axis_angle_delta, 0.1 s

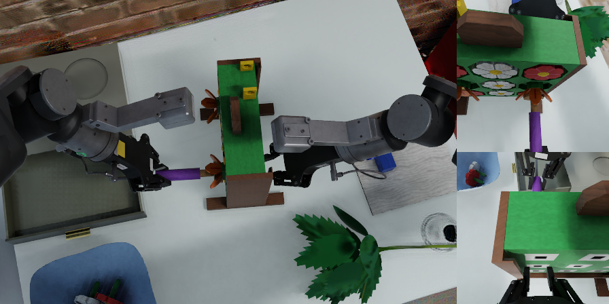R 370 -114 115, 15 69 -71, 98 -21 1, 23. L 404 51 115, -24 -43 -87, -97 19 17, 17. Camera 157 14 980, 28 -8 -96, -28 -96 0

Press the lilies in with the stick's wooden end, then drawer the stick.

right position: 0.0 0.0 0.0; rotation: 0.73 -0.17 0.66 0.1; gripper: 2.3
left position: -0.5 -0.5 0.2; rotation: -0.82 0.23 -0.52 1.3; gripper: 0.0
